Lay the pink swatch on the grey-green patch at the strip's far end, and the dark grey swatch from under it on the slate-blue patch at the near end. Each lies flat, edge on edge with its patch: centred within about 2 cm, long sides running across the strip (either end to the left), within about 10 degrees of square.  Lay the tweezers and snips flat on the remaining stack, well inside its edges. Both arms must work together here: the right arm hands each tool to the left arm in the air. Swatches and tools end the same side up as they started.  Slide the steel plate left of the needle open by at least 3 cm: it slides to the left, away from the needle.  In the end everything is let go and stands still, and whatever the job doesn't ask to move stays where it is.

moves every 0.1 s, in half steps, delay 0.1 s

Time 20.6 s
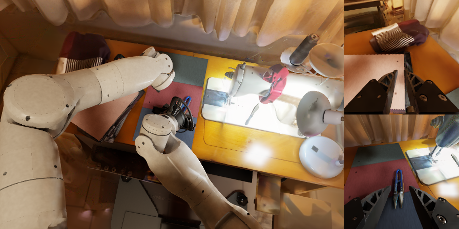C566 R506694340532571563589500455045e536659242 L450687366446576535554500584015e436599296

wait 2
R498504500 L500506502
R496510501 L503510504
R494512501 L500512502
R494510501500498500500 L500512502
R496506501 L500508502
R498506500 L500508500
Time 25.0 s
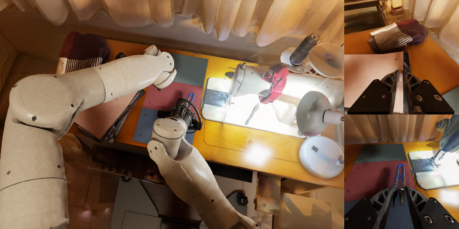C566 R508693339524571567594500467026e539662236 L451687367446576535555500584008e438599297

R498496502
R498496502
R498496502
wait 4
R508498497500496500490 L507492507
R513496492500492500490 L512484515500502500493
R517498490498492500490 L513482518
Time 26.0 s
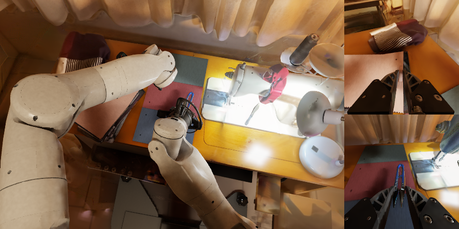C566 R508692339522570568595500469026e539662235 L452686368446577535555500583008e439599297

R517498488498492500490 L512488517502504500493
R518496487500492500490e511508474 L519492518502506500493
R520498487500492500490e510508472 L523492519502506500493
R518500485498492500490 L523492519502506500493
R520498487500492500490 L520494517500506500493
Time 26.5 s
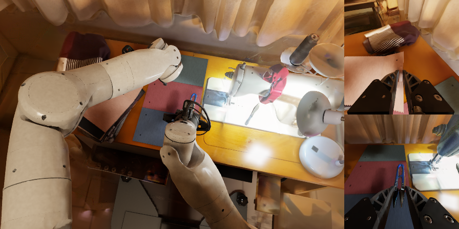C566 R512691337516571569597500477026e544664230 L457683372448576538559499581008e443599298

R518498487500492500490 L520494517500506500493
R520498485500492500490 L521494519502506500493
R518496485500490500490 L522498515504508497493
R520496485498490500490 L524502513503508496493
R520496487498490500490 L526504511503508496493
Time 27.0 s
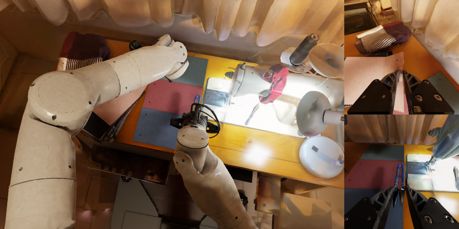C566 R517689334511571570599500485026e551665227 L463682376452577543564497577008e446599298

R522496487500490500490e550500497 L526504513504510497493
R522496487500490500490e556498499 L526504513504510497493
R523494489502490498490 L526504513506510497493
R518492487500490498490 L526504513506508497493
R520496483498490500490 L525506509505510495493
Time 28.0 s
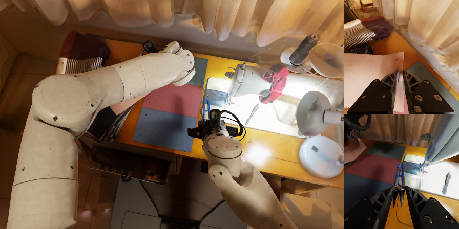C566 R527686327497571571600500505026e576662225 L478684382467576557576485564008e447601298

R522494487500490500490e572468507 L519506504503508496493
R524496485500488500490e582460511 L521508505503510496493
R530490486501488496490 L521508505503512496493
R524492483500488498490 L519508504503512496493
R524492483500488500490e562456498 L521508503503512494493
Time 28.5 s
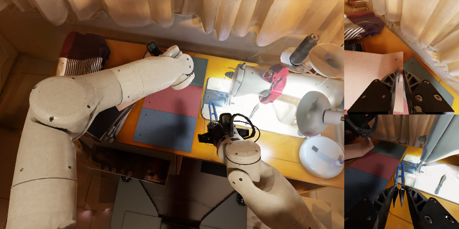C566 R532683324489570570599500515026e592654224 L483685383476575562580480556008e445603298

R522496487500490500490e561454504 L516506502503510496493
R523494489500490498490 L514506502503510496493
R522494485498488498490 L518506502503510496493
R526492484500488498490 L518506502503512496493
R528494482500488498490e553442491 L521506503503512494493
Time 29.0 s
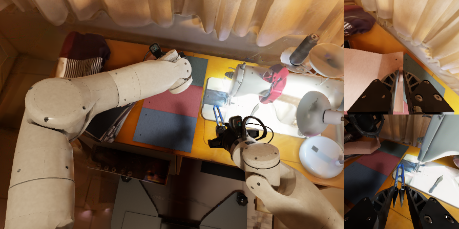C566 R537682320482571568597500525026e604644222 L488686384486574566584474547008e443603297

R528494482500488500490e553436491 L517508504501512494493
R524494487500490498490 L514506502501510496493
R522494487500490498490 L514504502503510496493
R522494485500490500490 L518504502503512496493
R530492486500490498490 L520506501501514496493
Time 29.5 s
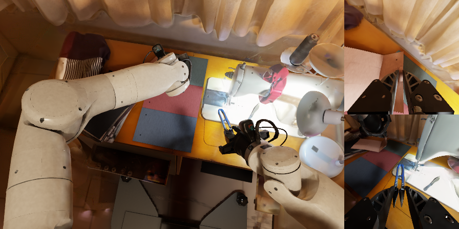C566 R543680316475571566594500535026e614632220 L493687385497573569587469538008e441604297

R528492484500488498490 L522506501501514496493
R528492484500488498490 L520506501501514496493
R519498489500494498490 L510504501501508496493
R513500494500496500490 L512502500501510496493
R511498492500494500490 L522502501501514496493
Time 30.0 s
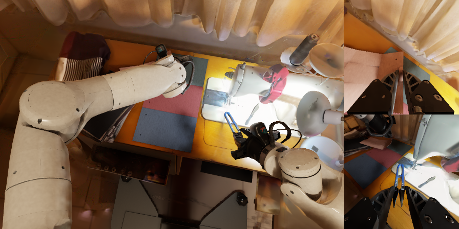C566 R548678313469571564590500543026e620620216 L498687385507572569589464527008e440605297

R517498494500494498490 L529504502501518494493
R515498494 L527504502501518494493
R512500496 L523502503501516496493
R506502497 L525502503502514498493
L527502502502514498493e502514498
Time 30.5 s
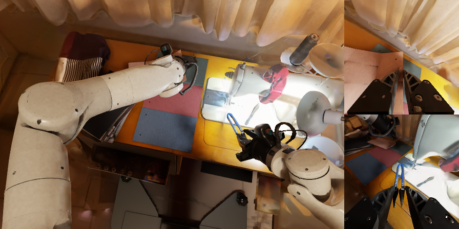C566 R550677312467571563589500546026e622615215 L506687385521570568591460513008e439606296

L528504500500516498493e502514498
L518504502499512496493
L519502504502512498493
L522502501500512500493
L526502499500512502493
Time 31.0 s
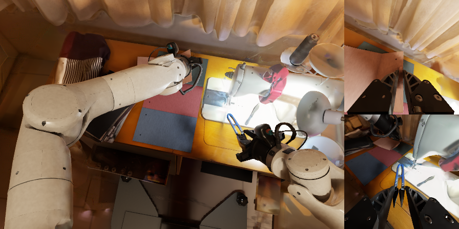C566 R550677312467571563589500546026e622614215 L513687385532569565590457502008e440608296

L526502501500514502493
L526502501500514500493
L517500504502510500493
L516508500500508500493
L520516497500508502493
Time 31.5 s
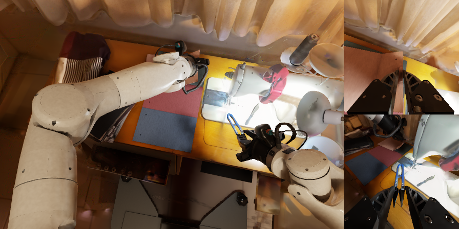C566 R550677312467571563589500546026e622614215 L520687385539569561590457491008e444608297

L522516497500508502493
L518516498500506500493
L514514500500504500493
L512514498500506502493
L512510500
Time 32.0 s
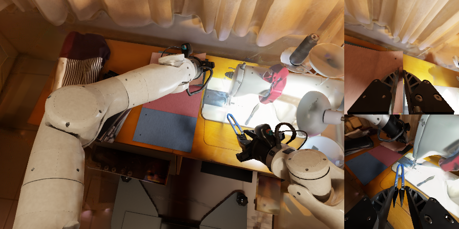C566 R550677312467571563589500546026e622614215 L526690384542569558589457486008e449610297

L508510501500504500493
L510512499500506500493
L504510499
L504510499
L502512500
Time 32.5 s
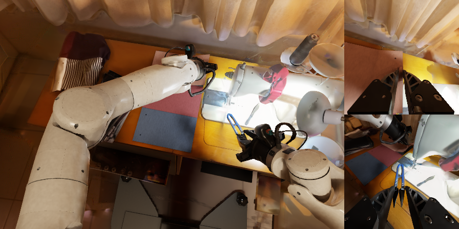C566 R550677312467571563589500546026e622614215 L529692383544569557589457483008e451611297

L502514500
L500512500
L500510500500502502493
L500510502
L500510500
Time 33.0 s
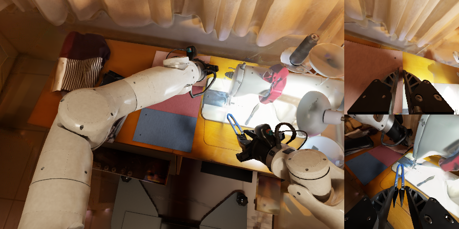C566 R550677312467571563589500546026e622614215 L530694383545569557589458482008e453612296

L500510500
L500510500
L500510500500502500493
L498508500
L496508501
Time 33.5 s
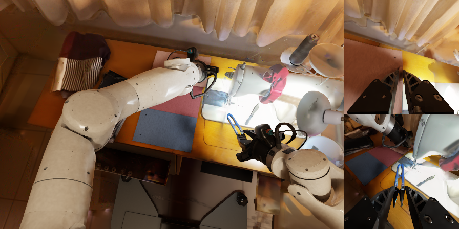C566 R550677312467571563589500546026e622614215 L531696383545569556589457481008e454613296

L498510500
L498512500
L498510500
L498506500500500500516
L498504500500500500516
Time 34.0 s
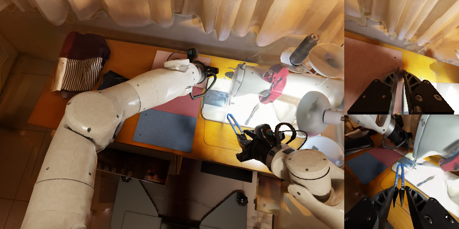C566 R550677312467571563589500546026e622614215 L531697383545569556588457481009e455614296

L496502501500500502512
L496502501
hold
hold
hold
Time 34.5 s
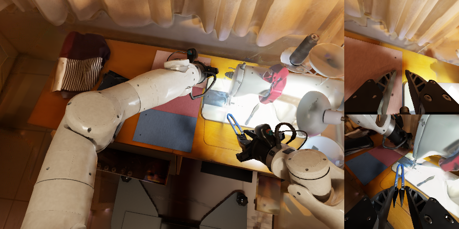C566 R550677312467571563589500546026e622614215 L530697383545570556589458481022e455614296

hold
hold
hold
hold
hold
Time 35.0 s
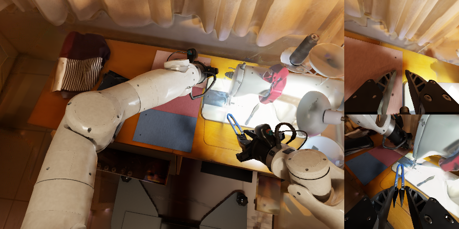C566 R550677312467571563589500546026e622614215 L530698383545570556589458481022e455614296

hold
hold
hold
hold
hold
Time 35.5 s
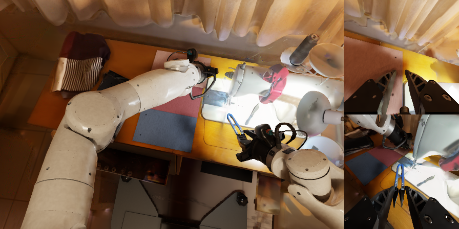C566 R550677312467571563589500546026e622614215 L530698383545570556589458481022e455614296

hold
hold
hold
hold
hold
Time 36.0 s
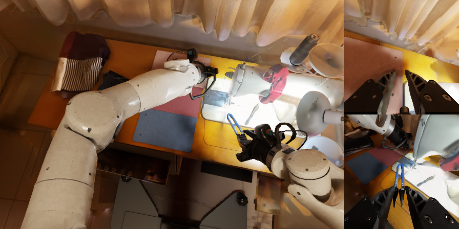C566 R550677312467571563589500546026e622614215 L530697383545570556589458481022e455614296

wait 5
L498488498
L496478499
L494472499
L489478495500494500500
L481482494498490502500
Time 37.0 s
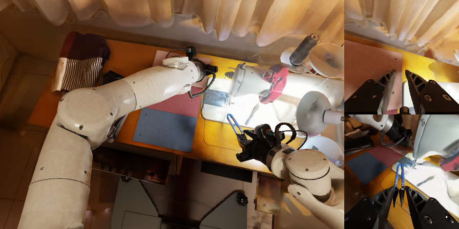C566 R550677312467571563589500546026e622614215 L528694383544570557589459482022e452612297

L481484490498490502500
L479482493498490502500
L479484491498490502500
L489488495498492500500
L487494494498492500500
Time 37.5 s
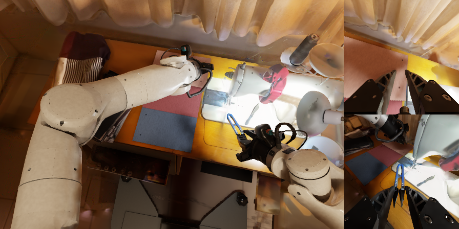C566 R550677312467571563589500546026e622614215 L523690382536572559592462491022e447608297

L479498493499488504500
L473498494499484504500
L475496493497484504500
L477496493497486504500
L477494495498488502500
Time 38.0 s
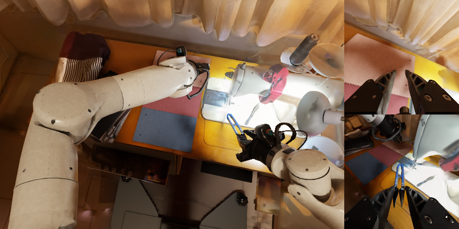C566 R550677312467571563589500546026e622614215 L516690380526574562594466502022e444607297

L475498493498486502500
L471498494499484504500
L477496491497486504500
L477496493497488504500
L477496495499486504500
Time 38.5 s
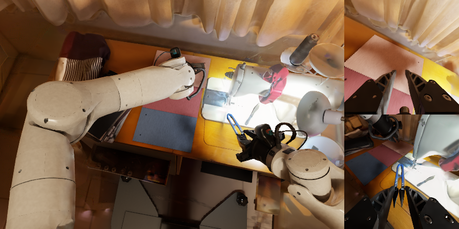C566 R550677312467571563589500546026e622614215 L509689379515577563594470515022e443606297

L475498493499484504500e492506497
L473498492499486504500e490506497
L473500492496486503500
L477498493496486503500
L477496495499486504500
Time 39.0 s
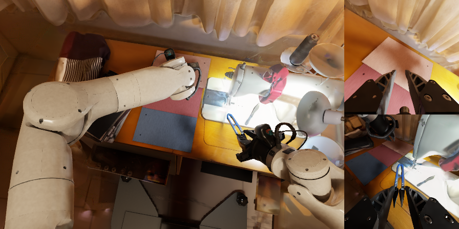C566 R550677312467571563589500546026e622614215 L502689377503578562593475527022e441606297

L475496493499486504500
L475498491499486504500
L473498492499484504500
L475500493497486504500
L475498493497486504500
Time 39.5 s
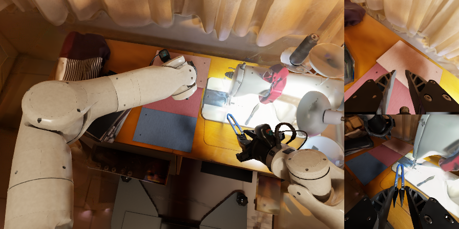C566 R550677312467571563589500546026e622614215 L495688375491579561589479540022e441605297

L473496494499486504500
L471498494499486504500
L471500492497484504500
L473498496499486504500
L475496495499486504500
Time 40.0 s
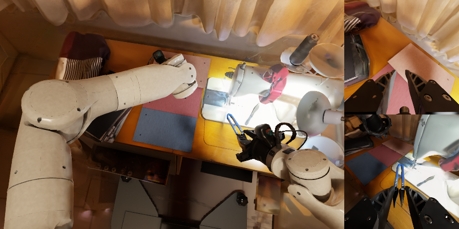C566 R550677312467571563589500546026e622614215 L488687374481580557585484550022e442604297

L473498494499484504500
L471498494499484504500
L471498494497484504500
L475498495497486504500
L475498495499486504500
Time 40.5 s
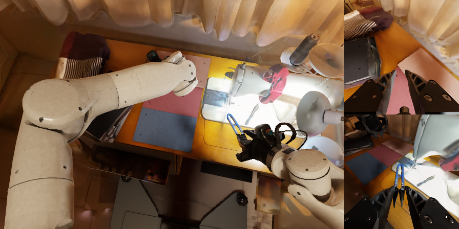C566 R550677312467571563589500546026e622614215 L481687372469580552578489562022e442604297

L471498494499486504500
L471498494499484506500
L471498494499484506500
L475500495499486504500
L473498496499486504500
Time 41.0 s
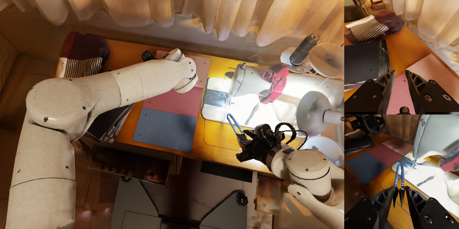C566 R550677312467571563589500546026e622614215 L474686370459578547570494572022e444603297

L473498494497486504500
L471500492497486504500e508484503
L469498494499486504500e508482503
L469494498501486504500
L479498497500490502500
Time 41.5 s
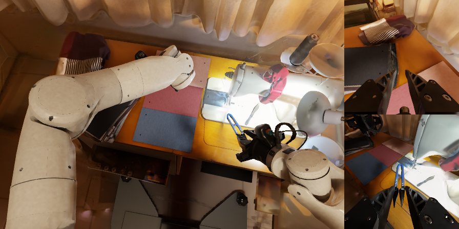C566 R550677312467571563589500546026e622614215 L467686369451577540561498580022e445602298

L481502496500494502500
L475506495
L473506494498496500500
L477504495
L481504494
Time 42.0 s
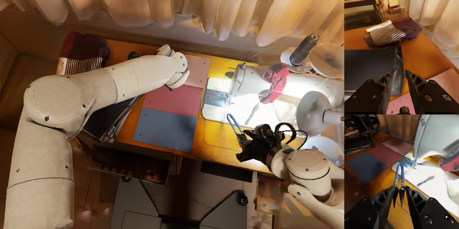C566 R550677312467571563589500546026e622614215 L461686368448577537557499582022e443601297

L481504494500498500500
L483504496e498492500
L486504498e500490500
L486502498500498502500
L489502495
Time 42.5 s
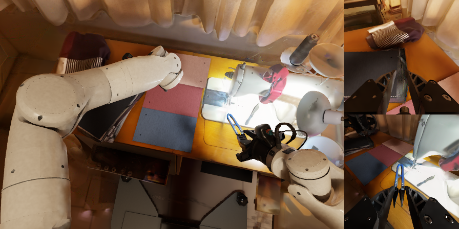C566 R550677312467571563589500546026e622614215 L456687367447577536556499583022e440600297

L490502497
L490502497
L494502499
L494502499
L492502499
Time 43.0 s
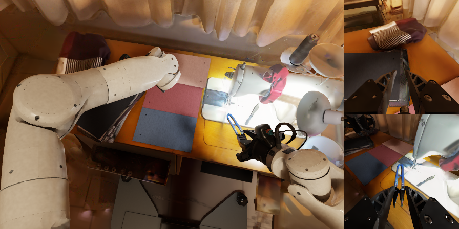C566 R550677312467571563589500546026e622614215 L454687366446577536555500583022e439600297

L490502497
L492502497
L492504499
L492504499
L490504497
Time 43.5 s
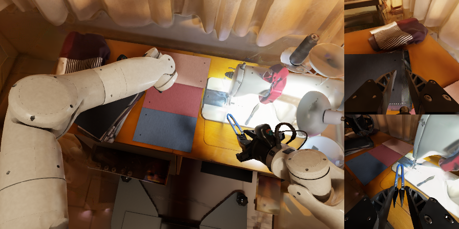C566 R550677312467571563589500546026e622614215 L452688366446576536555500583022e438599297

L490504497
L492502499
L496502499
hold
hold
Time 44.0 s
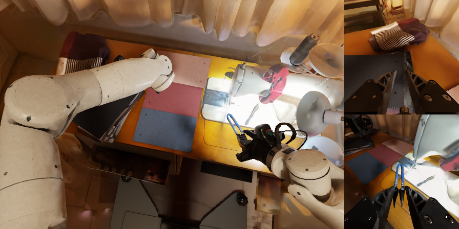C566 R550677312467571563589500546026e622614215 L450688366446577536555500583022e436600296

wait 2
L500508500
L502516500
L502516500
L500514500
L500514500
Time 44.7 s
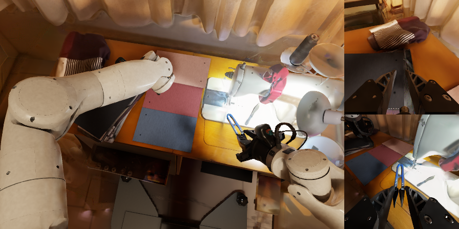C566 R550677312467571563589500546026e622614215 L450691366447577536555500583022e437601296

L500512498
L500510500
L500512500
L500508500
hold
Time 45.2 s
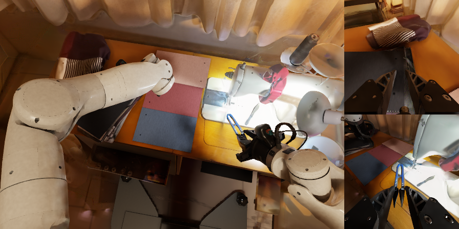C566 R550677312467571563589500546026e622614215 L450693366446577536555500583022e437602296

L500500500500500500478
L500500500500500500478
L500500500500500500489
L500500500500500500492
L500500500500500500492
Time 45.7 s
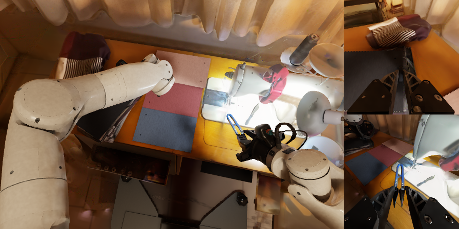C566 R550677312467571563589500546026e622614215 L450693366446577536555500583009e437602296

L500500500500500500492
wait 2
L502490502
L503478504
L503472504
L502472502
L502484500
L502494500
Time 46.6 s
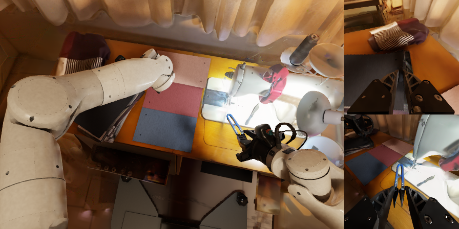C566 R550677312467571563589500546026e622614215 L450688366446576536555500583009e437600296

hold
hold
hold
hold
hold
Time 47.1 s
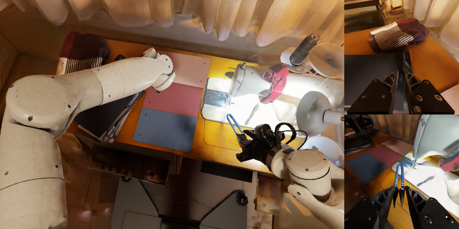C566 R550677312467571563589500546026e622614215 L451688366446576536555500583009e437599296

hold
L510492499500506500492
L520484497500512500492
L514488500500508500492
L513492494500510500492
L517490490500516502492
L522486487500520502492
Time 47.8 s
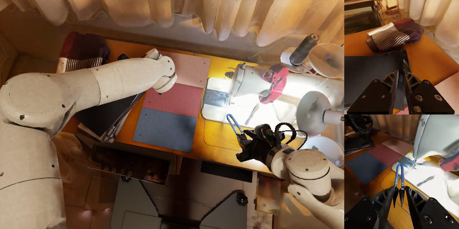C566 R550677312467571563589500546026e622614215 L454685365450577540562500579009e435597296

L522486487500520500492
L513492492500512500492
L515498490500512500492
L520500485502518500492
L522500481502522498492
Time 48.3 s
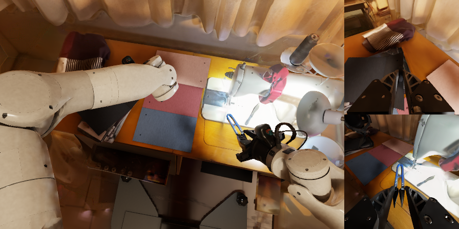C566 R550677312467571563589500546026e622614215 L459683362456577547572500569009e432594295

L520500481502520498492
L520500481502518500492e492480497
L524502481502520498492e494480497
L523500479502522498492
L518500481502518498492
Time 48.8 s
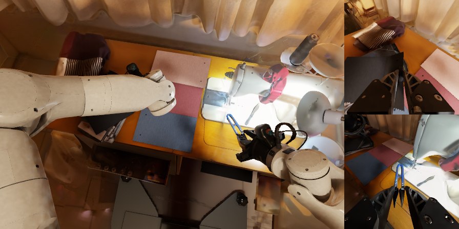C566 R550677312467571563589500546026e622614215 L464683358466577555583497555009e428590294

L519504479501518496492
L519504479503520496492
L521506477501520496492
L521504479501518496492
L520504481503518496492
